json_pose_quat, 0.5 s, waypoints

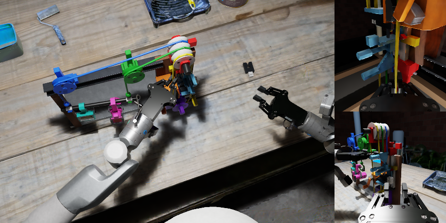R 396 -333 287, 73 66 17, 67 -74 0, 23. L 509 -111 303, 62 -79 2, 79 62 0, 5. Camera 119 34 1067, 37 -12 -92, -31 -95 0
{"right": {"position": [0.396, -0.333, 0.287], "rotation": [0.273, -0.602, -0.232, -0.714], "gripper": 0.023}, "left": {"position": [0.509, -0.111, 0.303], "rotation": [0.642, 0.305, 0.629, -0.314], "gripper": 0.005}}

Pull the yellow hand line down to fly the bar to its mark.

{"right": {"gripper": 0.024}, "left": {"position": [0.509, -0.111, 0.297], "rotation": [0.640, 0.306, 0.632, -0.312], "gripper": 0.000}}
